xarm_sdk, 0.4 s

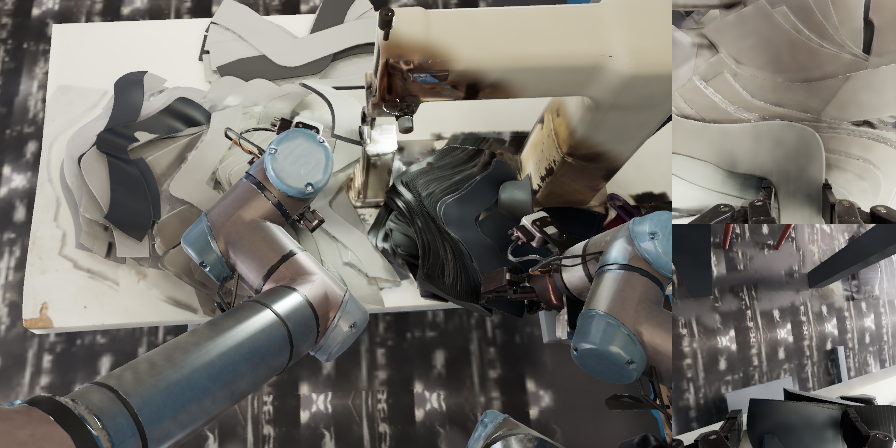R 319 -241 49, 5 35 -93, 16 92 36, 79. L 486 95 84, 28 13 -95, 70 65 29, 39. Camera 77 29 1011, 37 -2 -93, -4 -100 0
right.set_servo_cartesian([319.1, -240.6, 48.8, 159.1, -0.5, 170.6])
right.set_gripper_position(767)
left.set_servo_cartesian([486.5, 95.1, 84.1, 162.9, 5.2, 131.1])
left.set_gripper_position(379)

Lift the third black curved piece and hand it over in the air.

right.set_servo_cartesian([319.0, -242.2, 48.9, 159.4, -0.5, 170.5])
right.set_gripper_position(531)
left.set_servo_cartesian([486.1, 95.3, 83.9, 163.0, 5.1, 131.1])
left.set_gripper_position(214)
